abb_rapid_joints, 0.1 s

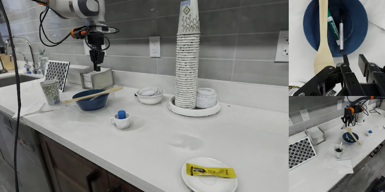R joints 4 34 8 -72 -1 100 29, 684 131 185, -10 5 -99, 30 95 2, 24. Camera 130 -582 336, 75 57 -34, 59 -80 -6
MoveAbsJ [3.9,33.5,8.1,-72.4,-1.5,100.2,29.4], vmax, fine, tool0;
g_MoveTo 24.0;

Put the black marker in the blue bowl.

MoveAbsJ [4.0,31.9,7.7,-74.6,-1.9,100.7,29.4], vmax, fine, tool0;
g_MoveTo 23.8;
